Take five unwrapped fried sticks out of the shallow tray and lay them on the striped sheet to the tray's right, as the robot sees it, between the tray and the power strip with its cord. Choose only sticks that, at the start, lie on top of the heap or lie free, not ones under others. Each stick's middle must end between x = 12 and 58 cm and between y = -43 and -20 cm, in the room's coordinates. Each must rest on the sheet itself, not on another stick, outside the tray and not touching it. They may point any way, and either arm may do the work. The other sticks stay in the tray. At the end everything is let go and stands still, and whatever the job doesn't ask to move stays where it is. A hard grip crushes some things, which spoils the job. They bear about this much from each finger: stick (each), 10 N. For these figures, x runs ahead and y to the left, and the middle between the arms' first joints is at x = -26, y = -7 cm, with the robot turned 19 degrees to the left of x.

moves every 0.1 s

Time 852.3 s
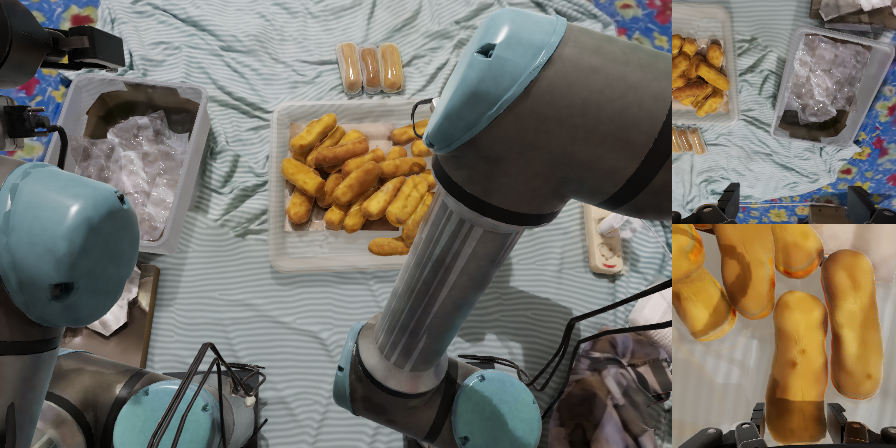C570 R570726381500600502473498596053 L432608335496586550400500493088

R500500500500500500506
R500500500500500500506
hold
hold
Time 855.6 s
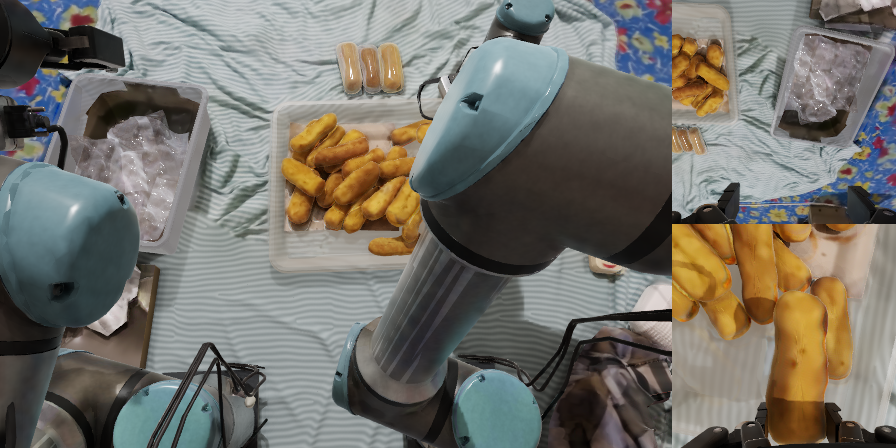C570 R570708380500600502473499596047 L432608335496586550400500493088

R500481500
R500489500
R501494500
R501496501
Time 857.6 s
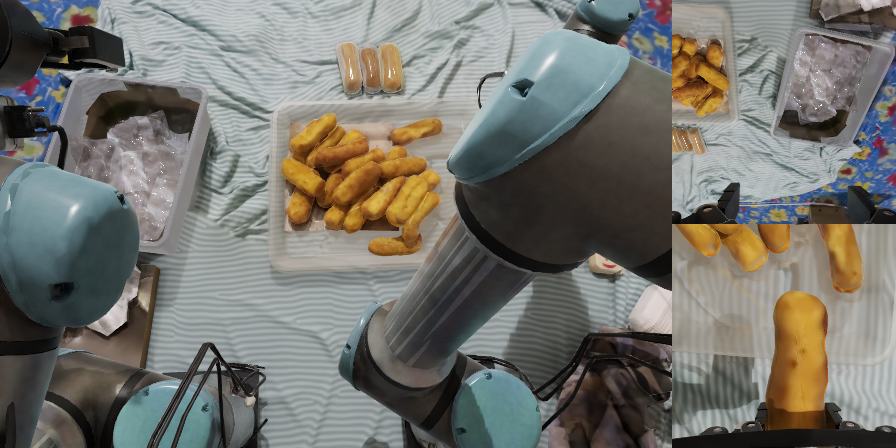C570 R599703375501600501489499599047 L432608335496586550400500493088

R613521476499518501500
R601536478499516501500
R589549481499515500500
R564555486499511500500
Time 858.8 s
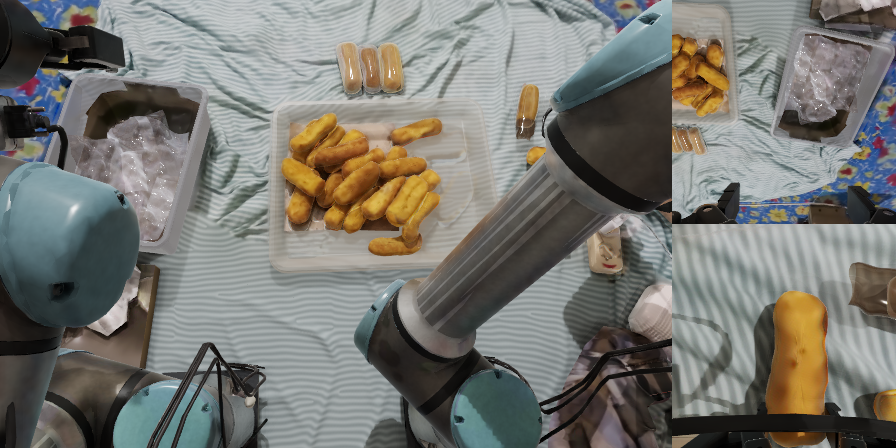C570 R632723369501600500508500600050 L432608335496586550400500493088

R499503499500500500508
R499502499
hold
hold
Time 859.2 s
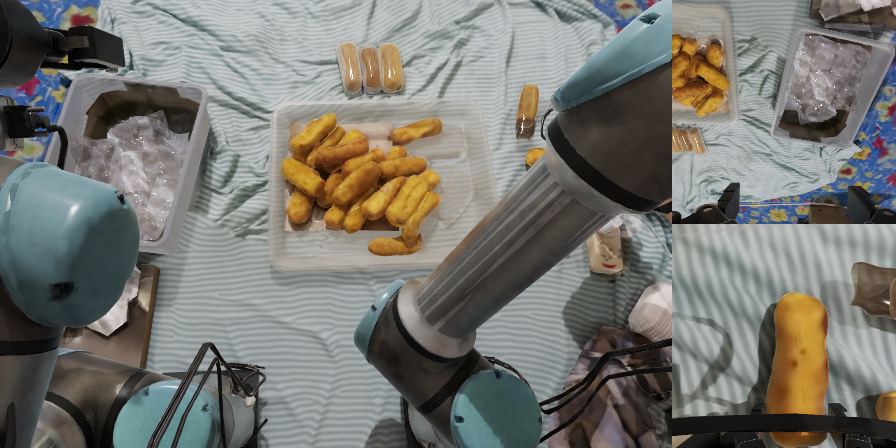C570 R632724369501600500508500600055 L432608335496586550400500493088

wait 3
R500495500
R500491500
R500472500
R499454501
R488443506500498500532
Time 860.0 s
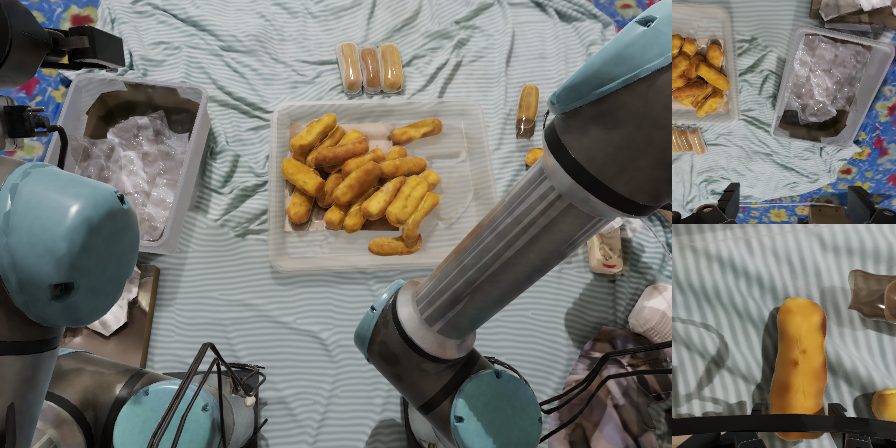C570 R632719369500600500508500600055 L432608335496586550400500493088

R476437509500496500532
R452449517501492501532
R431462523501489501532
R414476528501486501522
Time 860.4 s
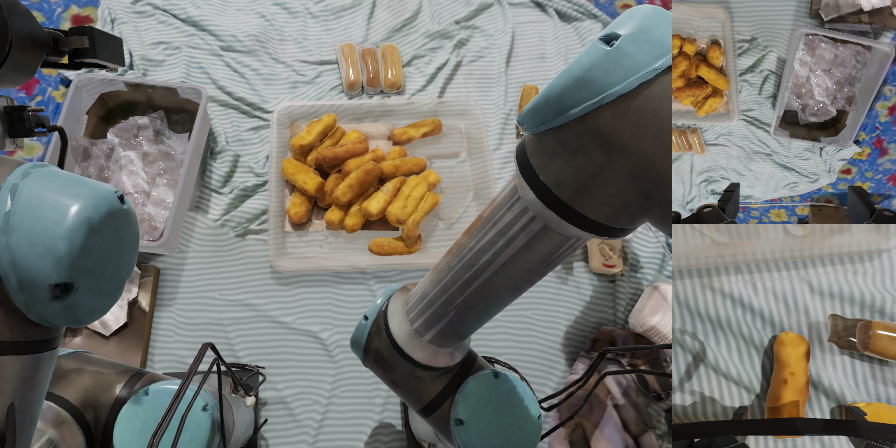C570 R622707372500600500502500600084 L432608335496586550400500493088

R401487531501484501508
R395493532501483501500
R391496533501482501500
R389497534501482501500
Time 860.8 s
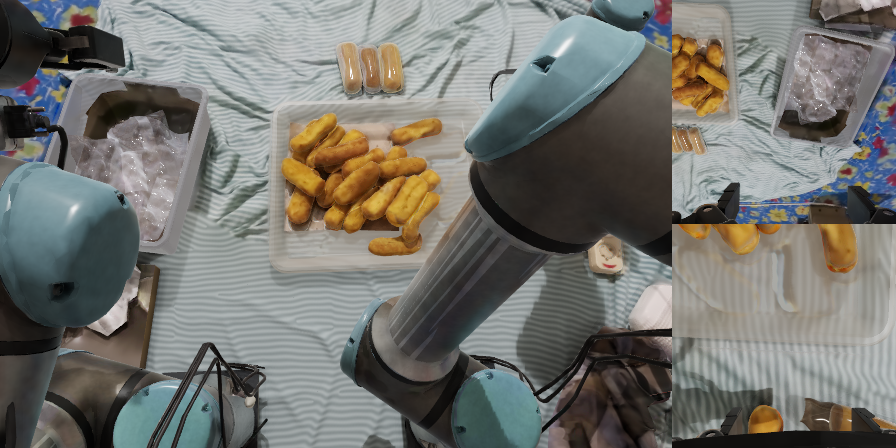C570 R598705379499600500488500599087 L432608335496586550400500493088

R389498534501482501500
R389501534501482501500
R389503535501482501500
R397513532501483501500
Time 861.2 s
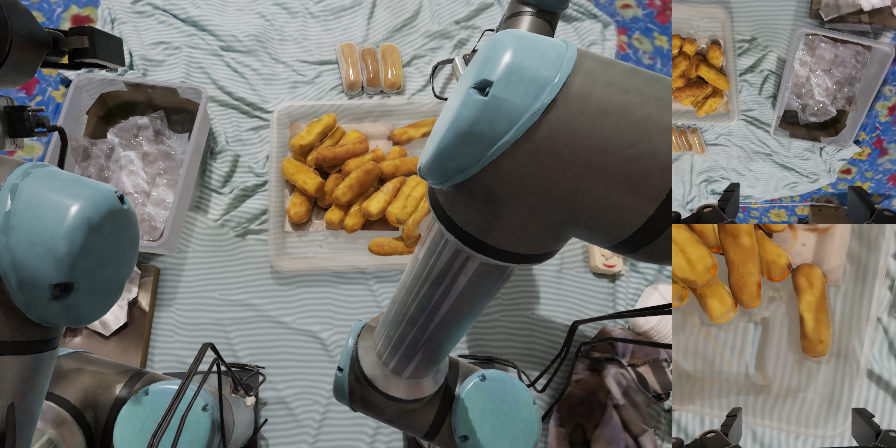C570 R572705387498600501474499596087 L432608335496586550400500493088

R404522529501484501500
R427523523501488501500
R447522516501491501500
R467515510500495501500
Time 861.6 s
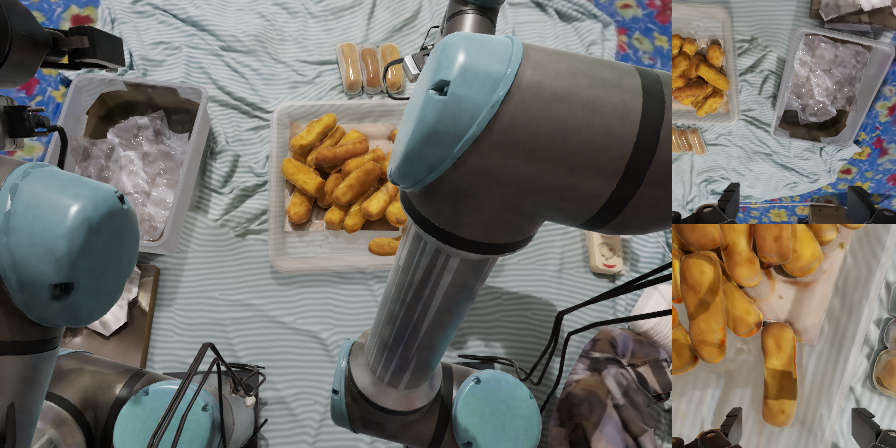C570 R553710392497600501463498593087 L432608335496586550400500493088

R481509506
R490505504
R495502503
R497501502
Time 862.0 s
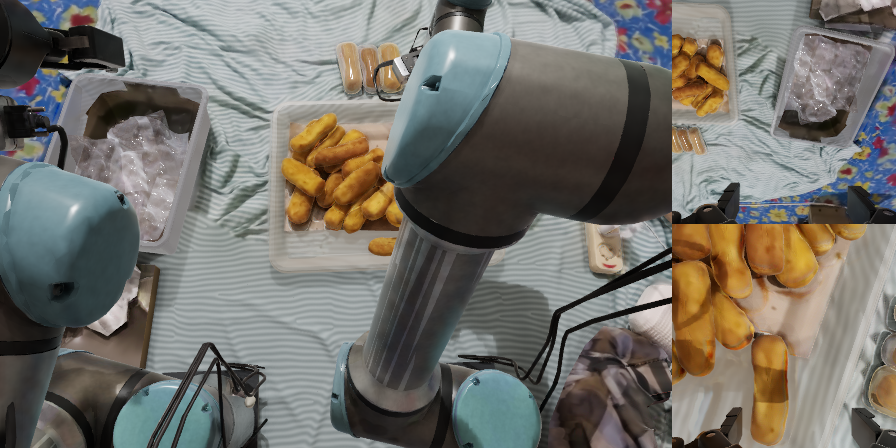C570 R549712393497600501462498592087 L432608335496586550400500493088

R499500502
hold
hold
hold
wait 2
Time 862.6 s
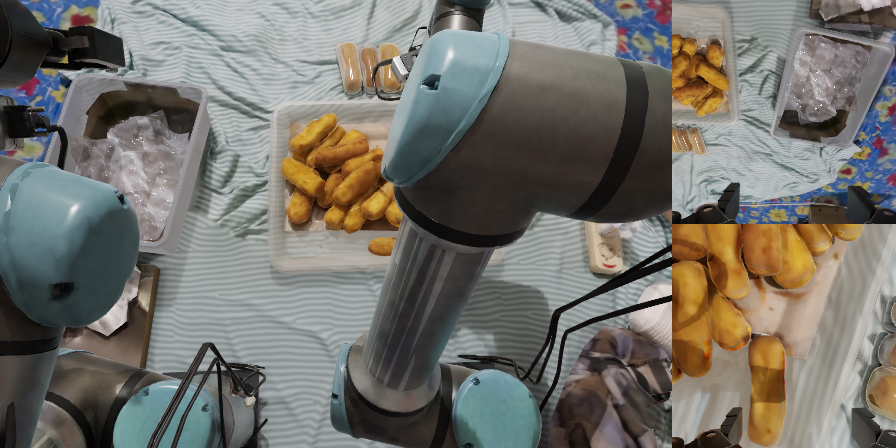C570 R549712394496600501462498592087 L432608335496586550400500493088

R501499497500500500486
R501499494500500499486
R501499490499500499486
R501499486
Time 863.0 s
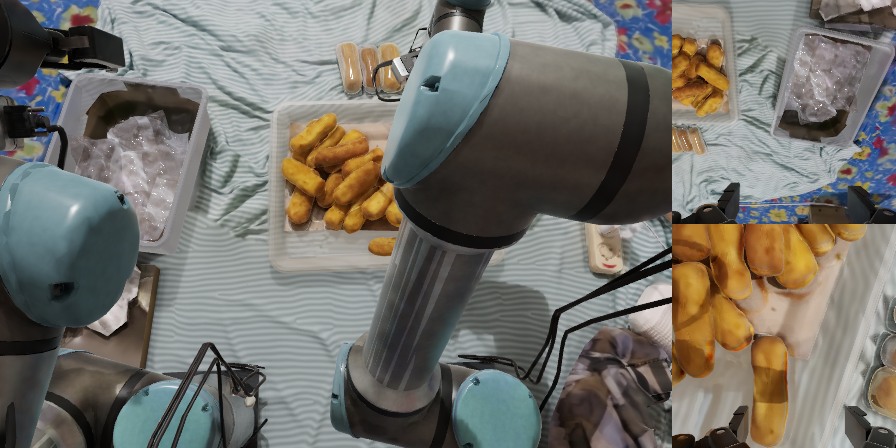C570 R549712393497600501462498592076 L432608335496586550400500493088

R502500483498501498494
R502501482498501498500
R502507483498501499479
R501513485498501499479
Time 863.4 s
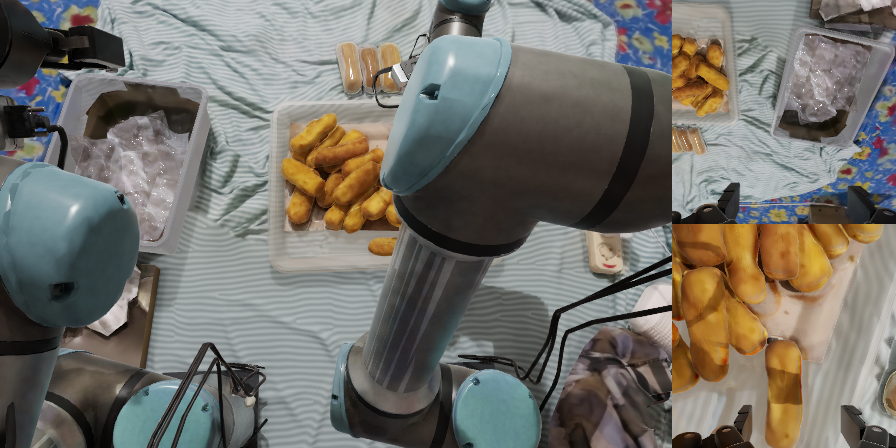C570 R549713389498600499462500593073 L432608335496586550400500493088

R501522489498500499479
R500530492
R500535494499500500489
R500537496
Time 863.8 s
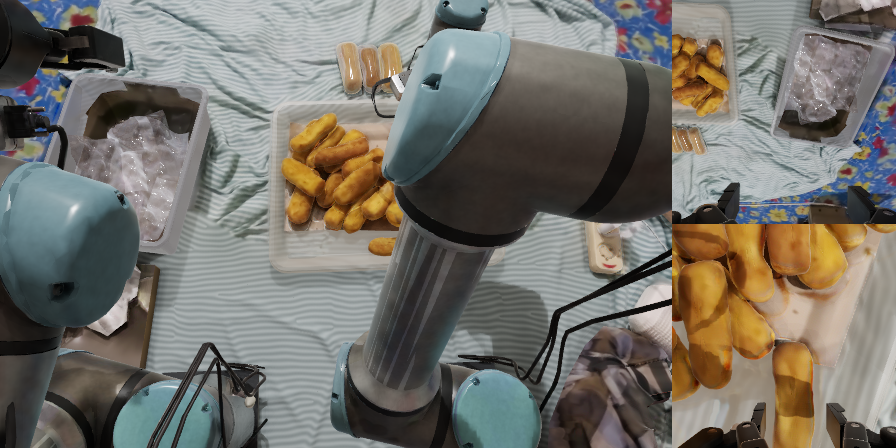C570 R550719387498600498462501593053 L432608335496586550400500493088

R499530497
R499523498
R499515498
R500509499
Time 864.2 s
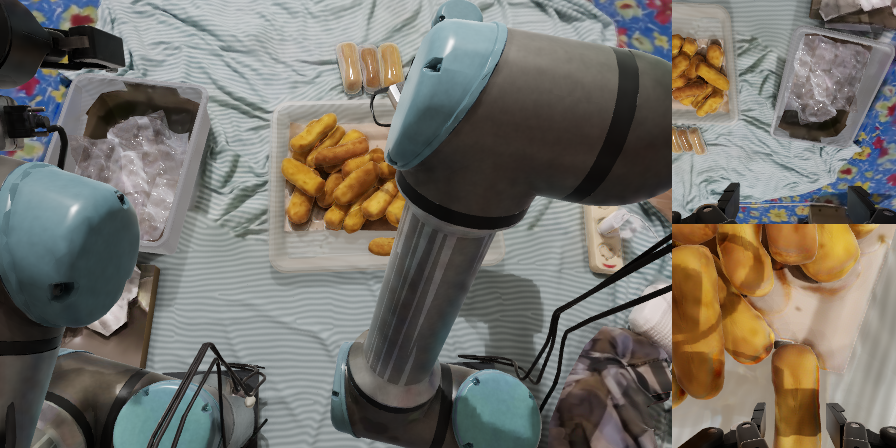C570 R550725387498600498462501593053 L432608335496586550400500493088

R500505499
R500503499
R500502499
hold
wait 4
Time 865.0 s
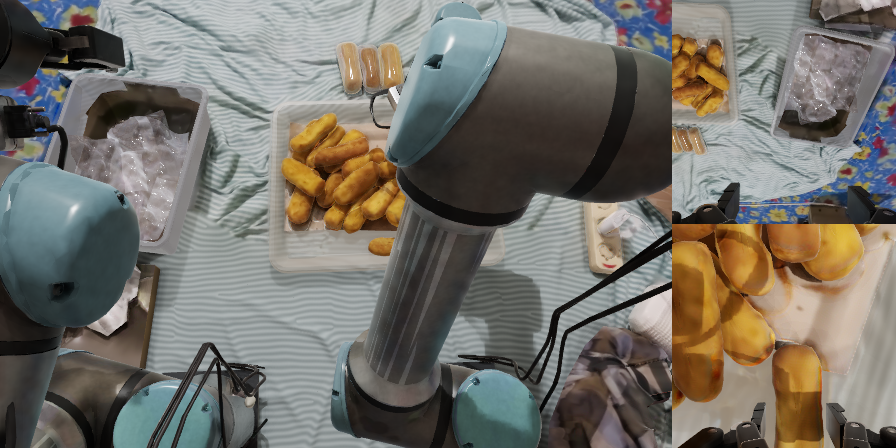C570 R550726386498600498462501593053 L432608335496586550400500493088

hold
R500499500500500500495
R500499500500500500495
R500499500500500500495
hold
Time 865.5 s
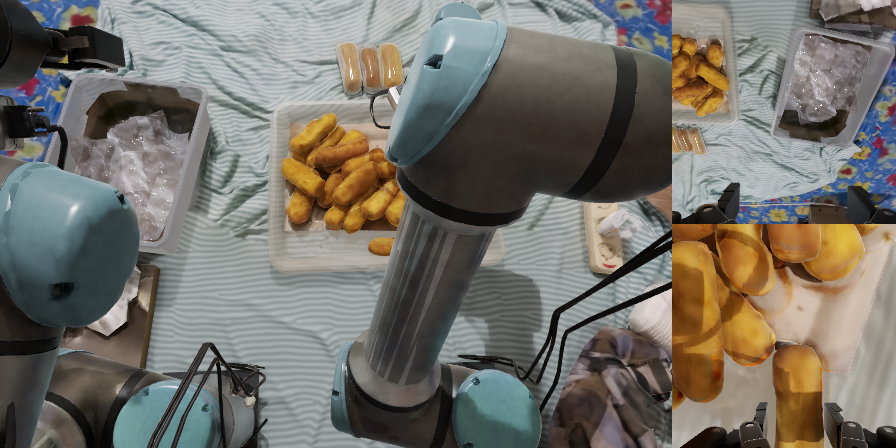C570 R550726386498600498462501593048 L432608335496586550400500493088

hold
hold
R500499500500500499493
R500499500500500499493
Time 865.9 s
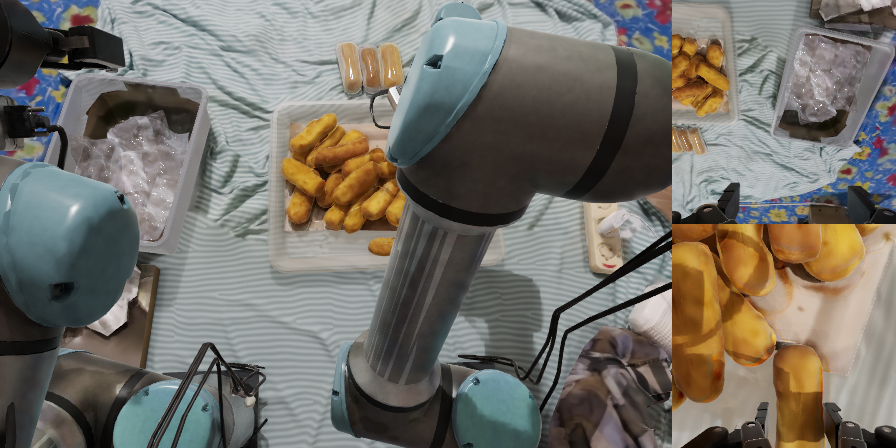C570 R550726386498600498462502593047 L432608335496586550400500493088

R500500500500500499493
hold
hold
hold
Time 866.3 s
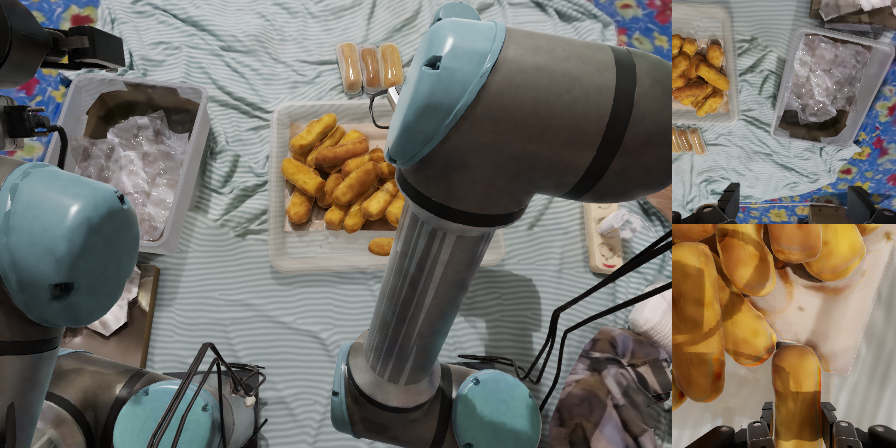C570 R550726386499600498462502593040 L432608335496586550400500493088

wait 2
R500500501500500501506
R500500500500500501506
R500500500500500501506
R500500500500500500506
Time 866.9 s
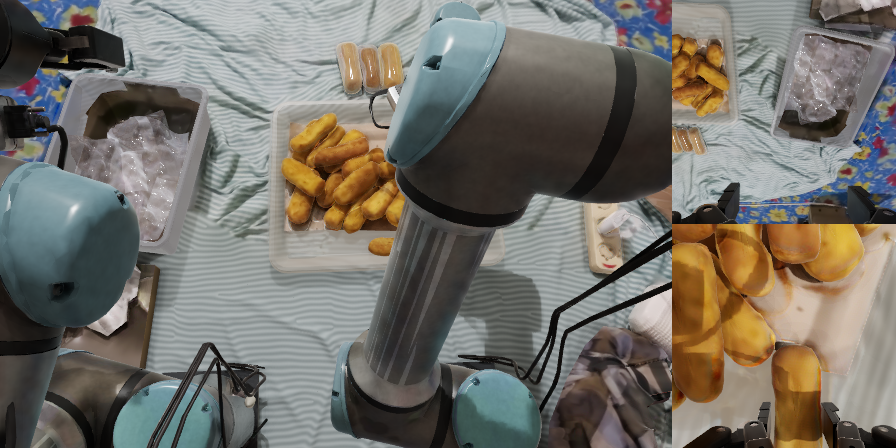C570 R549726386499600498462502593045 L432608335496586550400500493088

hold
hold
R500500500500500500506
R500500500500500500506
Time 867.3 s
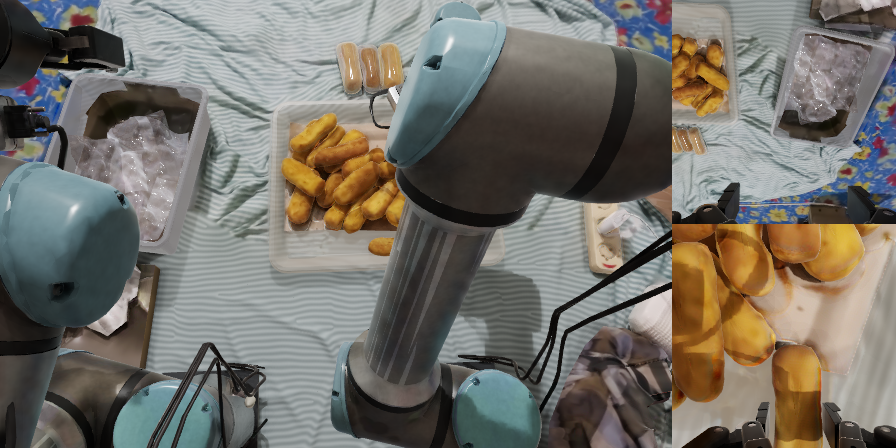C570 R550726386499600498462502593046 L432608335496586550400500493088

R500500500500500500506
R500501500500500500506
hold
R500500500
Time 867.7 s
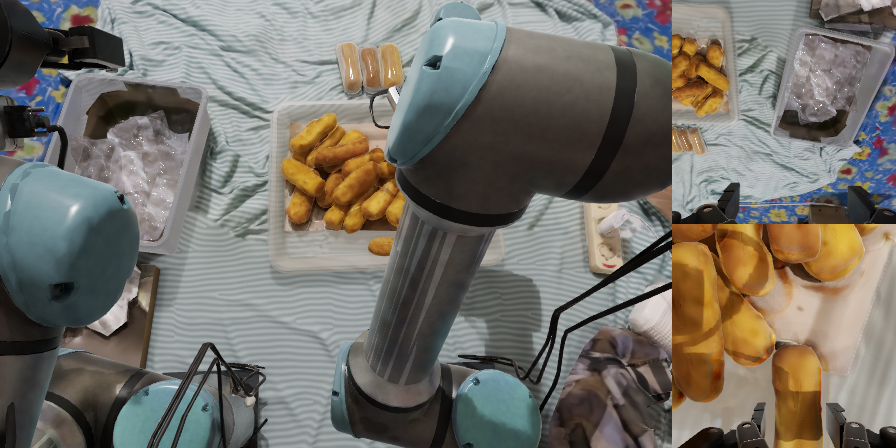C570 R549726386499600498462502593052 L432608335496586550400500493088

R500500500500500500495
R500500500500500500495
R500500500500500500495
hold
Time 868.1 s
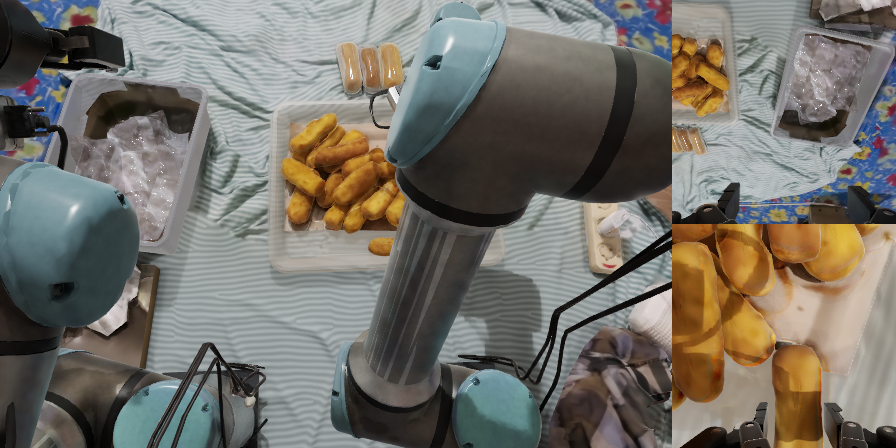C570 R549726386499600498462502593048 L432608335496586550400500493088

hold
hold
R500500500500500500493
R500500500500500500493
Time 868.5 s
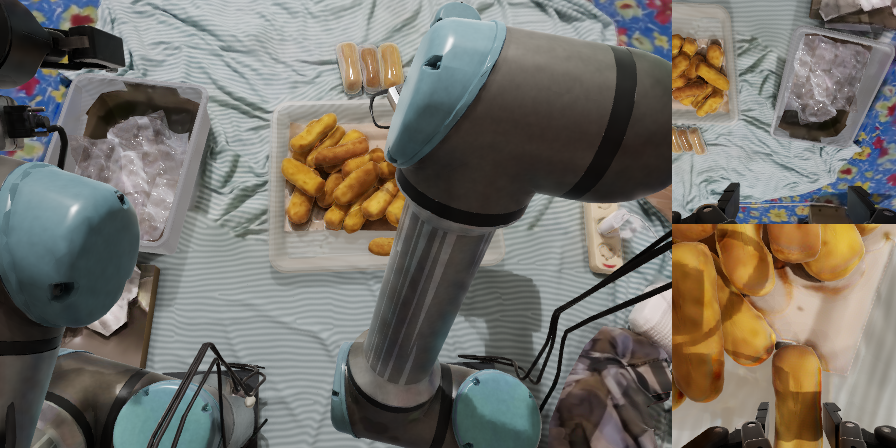C570 R549726386499600498462502593047 L432608335496586550400500493088

R500500500500500500493
hold
hold
hold
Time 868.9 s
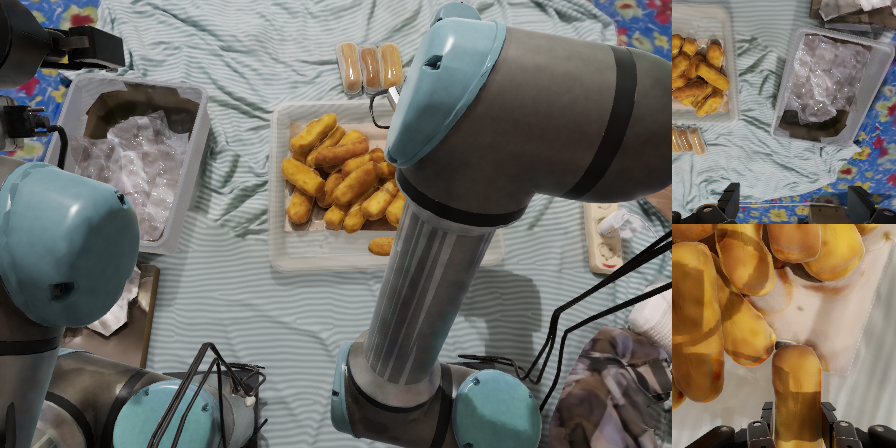C570 R549726386499600498462502593040 L432608335496586550400500493088

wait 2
R500500500500500500506
R500500500500500500506
R500500500500500500506
R500500500500500500506
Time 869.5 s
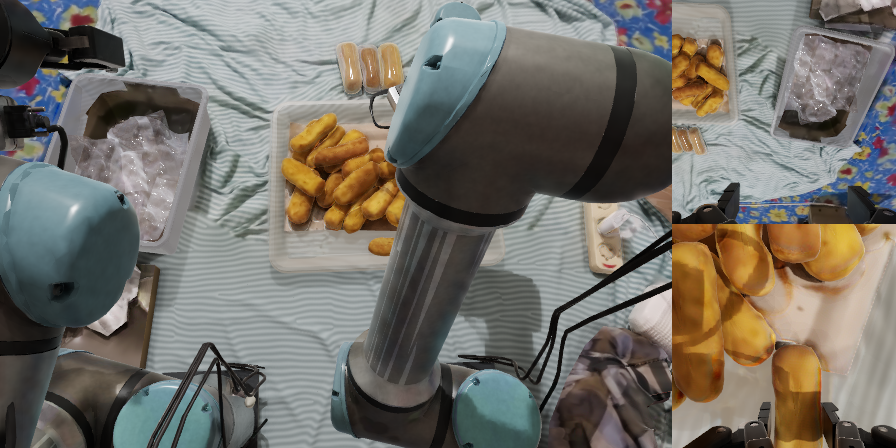C570 R549726386499600498462502593045 L432608335496586550400500493088

hold
hold
R500500500500500500506
R500500500500500500506
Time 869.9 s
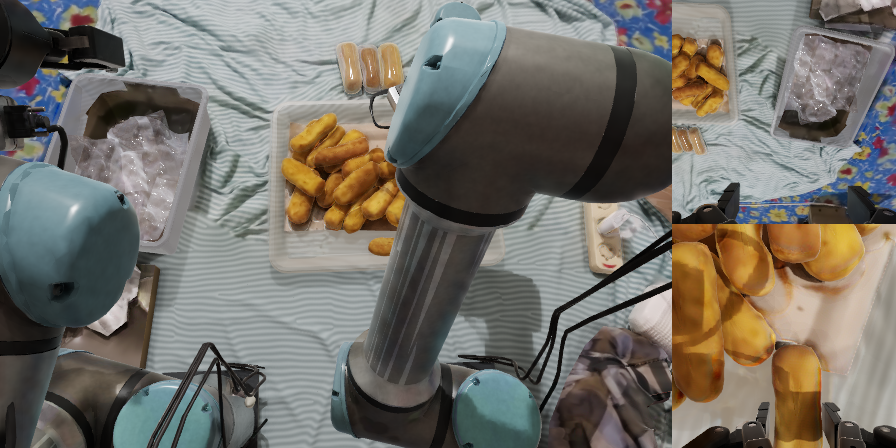C570 R549726386499600498462502593046 L432608335496586550400500493088

R500500500500500500506
R500500500500500500506
hold
hold
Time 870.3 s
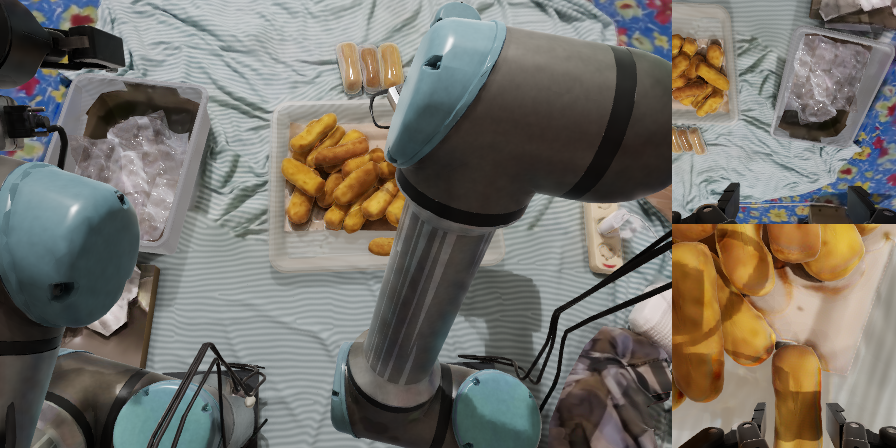C570 R549726386499600498462502593052 L432608335496586550400500493088

R500500500500500500495
R500500500500500500495
R500500500500500500495
hold
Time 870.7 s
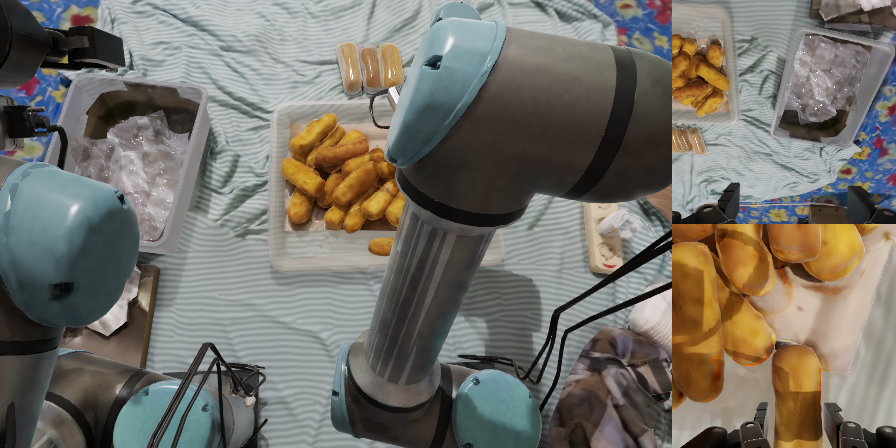C570 R549726386499600498462502593048 L432608335496586550400500493088

hold
hold
R500500500500500500493
R500500500500500500493
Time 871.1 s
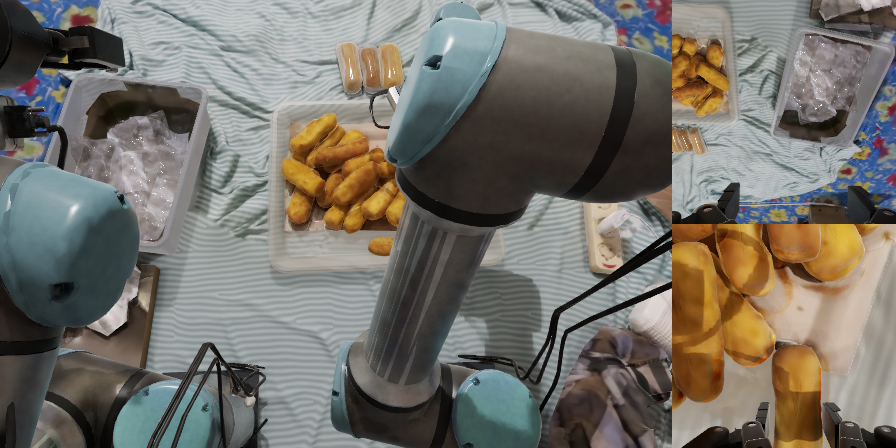C570 R549726386499600498462502593047 L432608335496586550400500493088

R500500500500500500493
hold
hold
hold
